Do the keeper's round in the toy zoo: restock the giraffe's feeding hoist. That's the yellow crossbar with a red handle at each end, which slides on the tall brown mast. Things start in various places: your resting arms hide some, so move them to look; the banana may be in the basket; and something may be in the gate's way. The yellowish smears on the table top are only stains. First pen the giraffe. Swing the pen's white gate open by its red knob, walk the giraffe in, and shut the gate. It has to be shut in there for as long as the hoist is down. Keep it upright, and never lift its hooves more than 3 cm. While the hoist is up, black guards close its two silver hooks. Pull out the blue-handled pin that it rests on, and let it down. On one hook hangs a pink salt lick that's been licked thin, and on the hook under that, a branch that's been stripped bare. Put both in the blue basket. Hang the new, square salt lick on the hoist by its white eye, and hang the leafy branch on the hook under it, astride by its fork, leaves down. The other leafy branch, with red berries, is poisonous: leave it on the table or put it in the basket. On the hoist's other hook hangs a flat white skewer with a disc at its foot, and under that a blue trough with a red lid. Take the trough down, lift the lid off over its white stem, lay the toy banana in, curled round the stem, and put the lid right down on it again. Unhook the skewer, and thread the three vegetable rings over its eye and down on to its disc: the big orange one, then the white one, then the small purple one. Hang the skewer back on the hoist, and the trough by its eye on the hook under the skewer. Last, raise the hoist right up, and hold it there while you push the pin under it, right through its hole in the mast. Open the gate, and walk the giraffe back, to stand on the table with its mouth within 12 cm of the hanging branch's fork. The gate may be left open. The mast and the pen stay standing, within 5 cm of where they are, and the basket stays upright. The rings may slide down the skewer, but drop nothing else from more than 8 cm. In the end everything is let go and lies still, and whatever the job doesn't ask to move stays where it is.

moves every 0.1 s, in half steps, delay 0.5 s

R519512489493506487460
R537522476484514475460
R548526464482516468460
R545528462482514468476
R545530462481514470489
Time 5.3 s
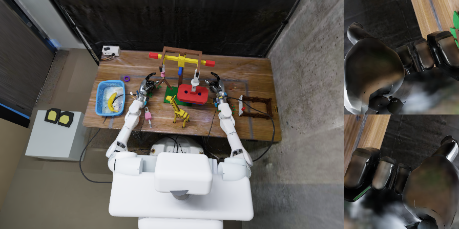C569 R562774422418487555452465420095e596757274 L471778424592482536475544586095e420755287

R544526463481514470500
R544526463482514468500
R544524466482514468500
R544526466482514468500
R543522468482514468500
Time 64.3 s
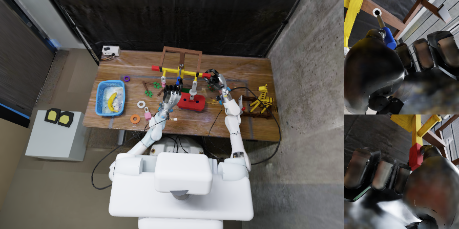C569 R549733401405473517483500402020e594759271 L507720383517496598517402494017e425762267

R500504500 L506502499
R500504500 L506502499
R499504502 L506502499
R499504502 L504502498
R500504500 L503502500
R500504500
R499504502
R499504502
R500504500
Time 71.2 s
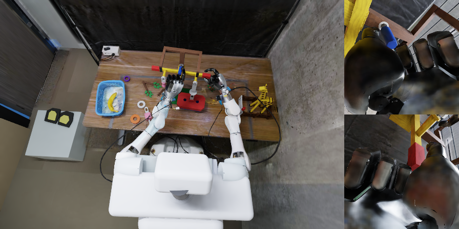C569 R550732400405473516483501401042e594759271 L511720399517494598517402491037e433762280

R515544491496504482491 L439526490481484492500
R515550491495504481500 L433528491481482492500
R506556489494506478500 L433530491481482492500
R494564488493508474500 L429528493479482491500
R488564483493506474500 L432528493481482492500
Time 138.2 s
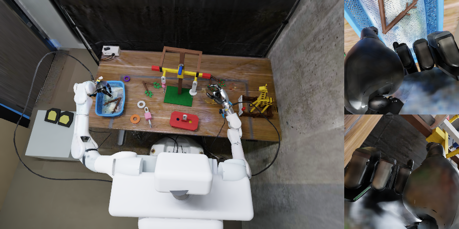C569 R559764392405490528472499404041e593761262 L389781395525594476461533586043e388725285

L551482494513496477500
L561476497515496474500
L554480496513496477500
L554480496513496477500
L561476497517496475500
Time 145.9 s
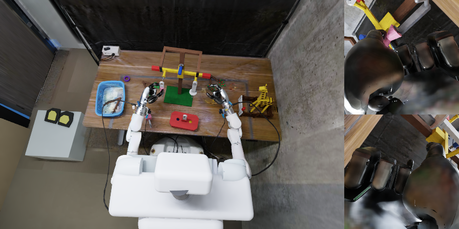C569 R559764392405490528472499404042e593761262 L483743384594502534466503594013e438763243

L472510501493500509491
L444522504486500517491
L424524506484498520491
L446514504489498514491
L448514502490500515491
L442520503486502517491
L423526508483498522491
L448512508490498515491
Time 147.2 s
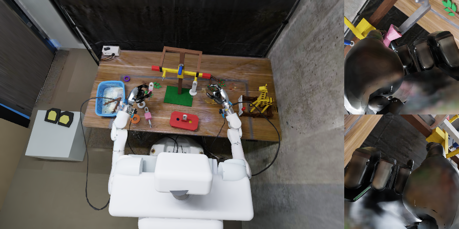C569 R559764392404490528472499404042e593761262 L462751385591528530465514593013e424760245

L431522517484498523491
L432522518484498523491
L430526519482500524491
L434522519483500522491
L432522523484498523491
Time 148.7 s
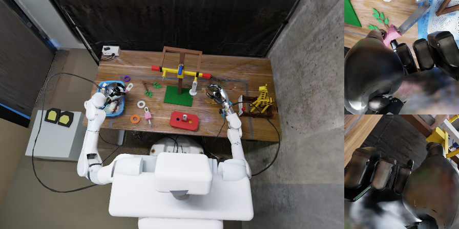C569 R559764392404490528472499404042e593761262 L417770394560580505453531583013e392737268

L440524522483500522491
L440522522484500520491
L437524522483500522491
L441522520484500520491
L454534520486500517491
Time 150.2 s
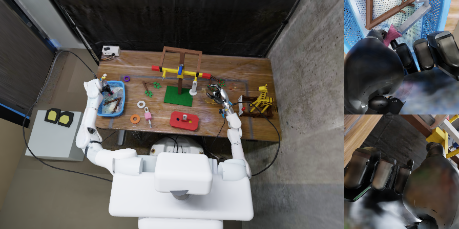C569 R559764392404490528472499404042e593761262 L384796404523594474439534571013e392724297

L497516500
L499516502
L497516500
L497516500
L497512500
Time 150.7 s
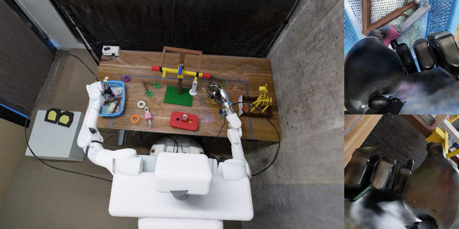C569 R559764392404490528472499404042e593761262 L384803403523594474439535571013e393725297

L497506500
L496502502
L494500501
hold
hold
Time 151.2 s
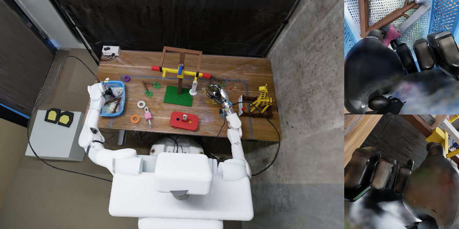C569 R559764392404490528472499404042e593761262 L384806404523594474439535571013e394726298

L497500500502500501525
L497500500502500501525
L498500499500500500517
hold
hold
hold
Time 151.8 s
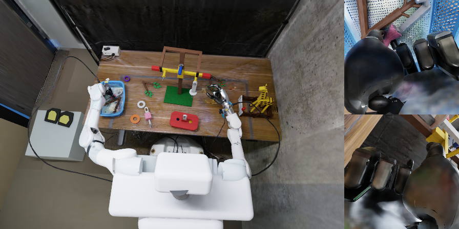C569 R559764392404490528472499404042e593761262 L384807404523594474439535571013e395727298

hold
L497478500
L497458500
L499428504
L502414504502502501500
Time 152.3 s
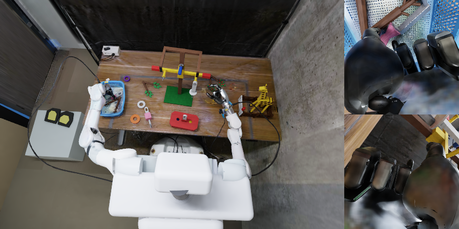C569 R559764392404490528472499404042e593761262 L384807403523594474439535571032e394726298

L509424507504514501537
L517444508507522501537
L525466504507530498519
L527480501507536498500
L528490499508538499500
L527494498508536499500
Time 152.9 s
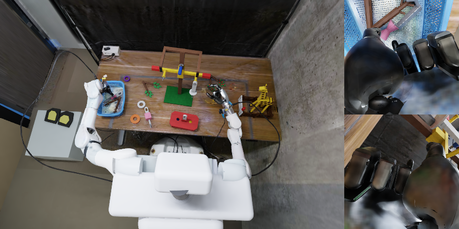C569 R559764392404490528472499404042e593761262 L384794403522594473440535572041e391722296

L528496499507536498500
L528498499507538498500
L532498502508538499500
L536502503508538499500
L538506504507538498500
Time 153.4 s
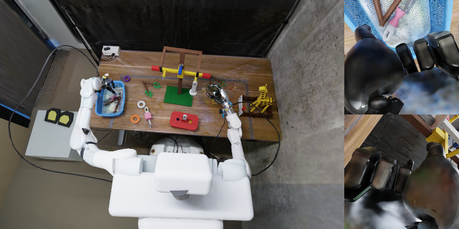C569 R559764392404490528472499404042e593761262 L391787404516595474464530588067e389718295

L539508505507538498500
L541508506508538496500
L543508506508538496500
L545512505508538496500
L546512506508538496500
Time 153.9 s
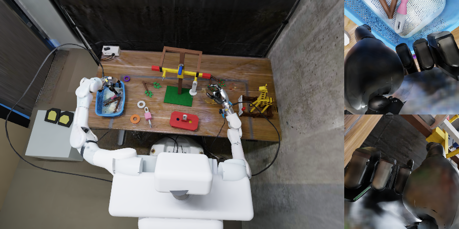C569 R559764392404490528472499404042e593761262 L400786404509597476497524597067e389717297

L549514503507538498500
L550512504508538496500
L554512502508538496500
L556512500507536495500
L559512496507538495500
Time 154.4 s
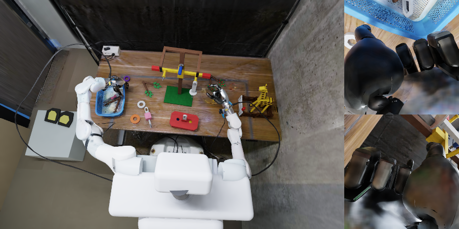C569 R559764392404490528472499404042e593761262 L409790404503598481531517594067e396717308

L559514490508540496500
L560516481507542498500
L558524472507540501500
L557524463507538501500e478512480
L555524452507538498500e465510473
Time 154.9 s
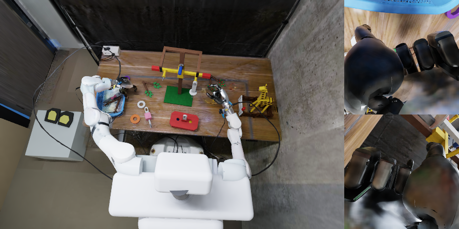C569 R559764392404490528472499404042e593761262 L421796403500599487560510579067e406711322

L530526452503528502500
L528512451503522502500
L534502443503522500500
L536502437503522500500
L532498436503518500500
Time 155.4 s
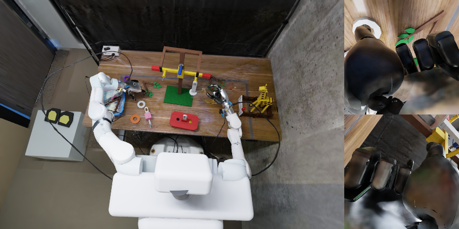C569 R559764392404490528472499404042e593761262 L436799398501600495583502556067e409709326

L529492431503516500500
L525490433503514500500e455478454
L516494454503508500500e471478472
L506496459500506503500
L508494463502506501500
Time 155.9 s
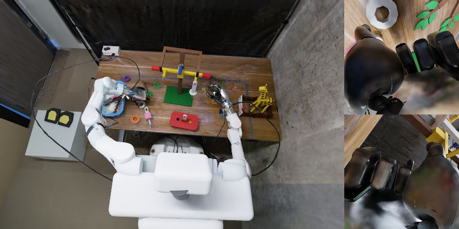C569 R559764392404490528472499404042e593761262 L444800385499600498592501539067e400710318

L512492466501506498500
L509496469
L507496478500502500500
L506496482
L505496484500504500500
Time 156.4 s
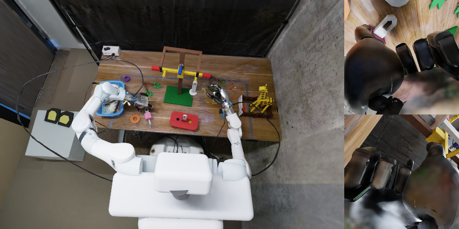C569 R559764392404490528472499404042e593761262 L449798373500600500595500532067e392707309

L505498484
L507498485
L505498484
L503498490
L502500494
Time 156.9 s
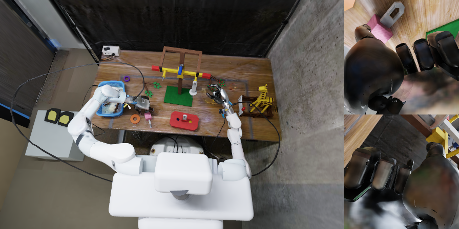C569 R559764392404490528472499404042e593761262 L451796367500600500596500529067e389706305

hold
hold
hold
L502522501
L502544501
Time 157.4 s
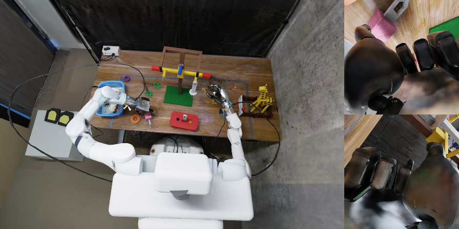C569 R559764392404490528472499404042e593761262 L452795364500600500596500528067e388705303

L501550498
L502544494
L501534496
L502528497
L500518497500500500460
L500510497500500500460
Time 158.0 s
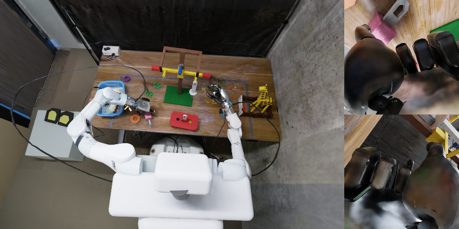C569 R559764392404490528472499404042e593761262 L452800365500600501596500528068e389707304

L500504497500500500460
L500504497500500500460
L500504497500500500460
L500504497499500502460
L500480497
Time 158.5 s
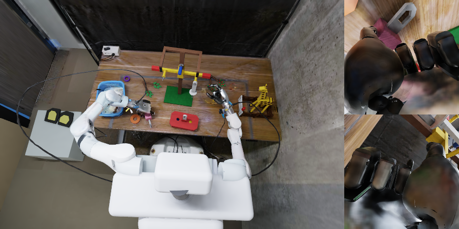C569 R559764392404490528472499404042e593761262 L452806364500600500596500528045e390710304

L500458497
L502442501
L502438507
L501460506
L499482504
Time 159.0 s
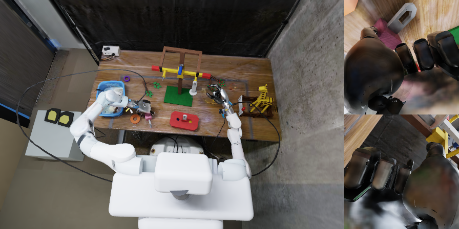C569 R559764392404490528472499404042e593761262 L452806364500600500596500529043e390709304

hold
hold
hold
L511478506517504501490
L519460512534508502490
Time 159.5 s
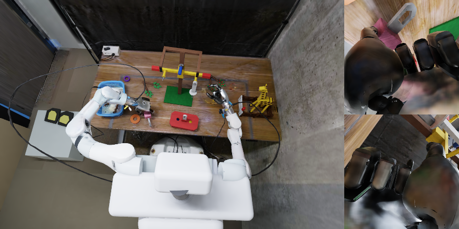C569 R559764392404490528472499404042e593761262 L452796364500600500596500529043e387705302

L525448510540510501490
L528450504540512501490
L528450504540512501490
L526450503540510501490
L526452503540510501490
L526450503544510502490e494528419
L529438502553512503490e493520411
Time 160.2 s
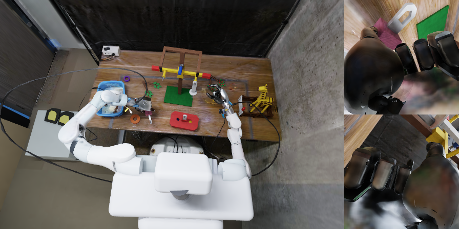C569 R559764392404490528472499404042e593761262 L455788367498597522597496523043e383700294

L536424503562514502490e493548398
L540414504567516502490e497574391
L538404507570516501490e502592384
L528400509573512501490e505592387
L520406513567508499490e509578398
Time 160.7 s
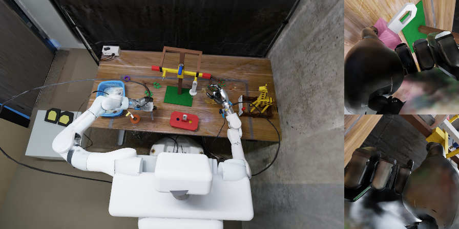C569 R559764392404490528472499404042e593761262 L459780370499589546599493515043e381700284

L522426507552506498490
L531448506540508498490
L535454510538510500490
L536454516538510500490
L540458516536512500490
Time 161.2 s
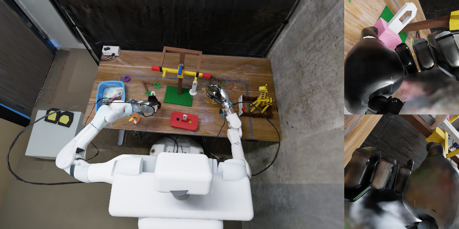C569 R559764392404490528472499404042e593761262 L467765373505561579600493500043e381713270

L542458520537512501490
L543454526538510500490e511526519
L543454529538510500490e513530525
L528472519521506499490
L511490509507502498490
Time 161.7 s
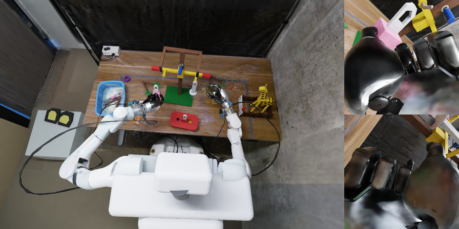C569 R559764392404490528472499404042e593761262 L474751378511526596599496490043e383720261

hold
hold
hold
hold
hold
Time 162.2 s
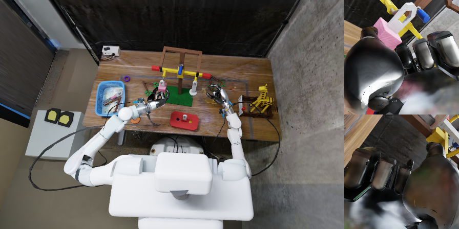C569 R559764392404490528472499404042e593761262 L482741383518500598598501482043e384724265

hold
L501502511500498500490
L501506521500496497490
L503506525
L504508524
L504506521
L504508518
L505510517
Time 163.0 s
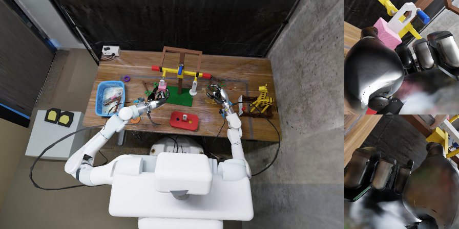C569 R559764392404490528472499404042e593761262 L482742385517499599599500483043e385725266

L505510517
L503508510
L501506508
L503510510
L503510510
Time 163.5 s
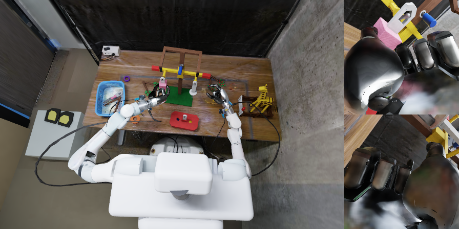C569 R559764392404490528472499404042e593761262 L483743390516499599599499484043e386728270

L502510507
L502512504
L502512501
L503508500
hold
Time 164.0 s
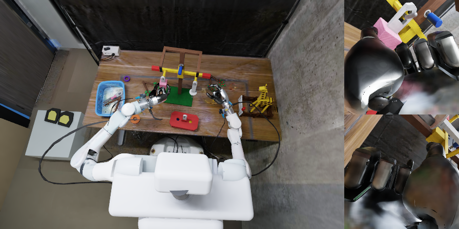C569 R559764392404490528472499404042e593761262 L483745393516499599599499484043e388730272

hold
hold
hold
L498502499500500500528
L498502499501500498528
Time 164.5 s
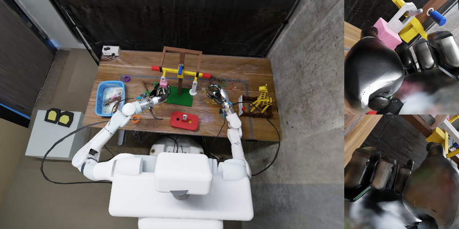C569 R559764392404490528472499404042e593761262 L484747394516499599599499484043e389731273

L500500500500500500523
L500504500500500500505
hold
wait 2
L497502472
L491502447
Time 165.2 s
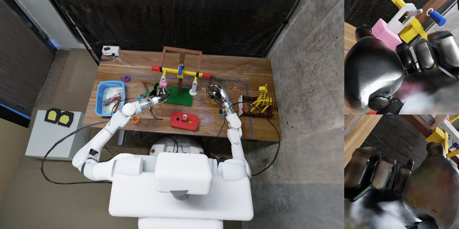C569 R559764392404490528472499404042e593761262 L484747394516498599599499484066e389731272

L483512441492496497460
L474526449485490493460
L463538473479484488484
L456546491473480486500
L455546505471478485500
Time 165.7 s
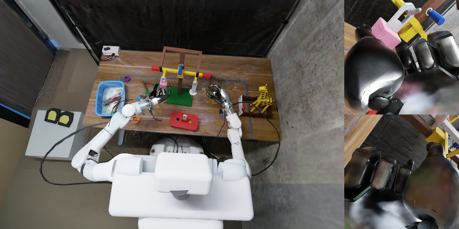C569 R559764392404490528472499404042e593761262 L483747391516498599599499484066e388730270

L456542511472478483500
L461540518474478485500
L460542522474478485500e506510505
L466536527472478483500
L469538529472478483500
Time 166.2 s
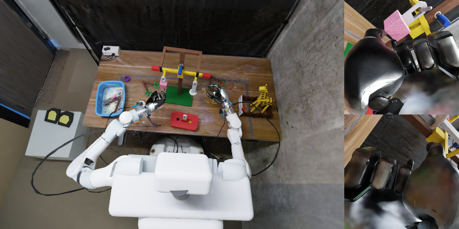C569 R559764392404490528472499404042e593761262 L476754384505513599599487497025e386728260

L473534535474480485500
L473534537474480485500
L475530541474478485500
L480530542475478483500
L484528546475480483500
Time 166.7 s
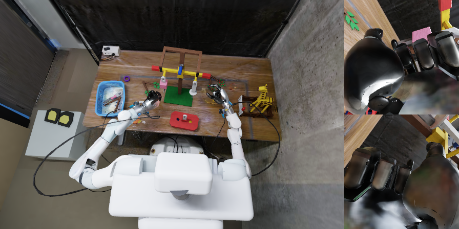C569 R559764392404490528472499404042e593761262 L467765388490538592594475521025e388732260

L483530548472480483500
L485528552474478485500
L485526555475478483500
L491528554474478482500
L490528555474478485500
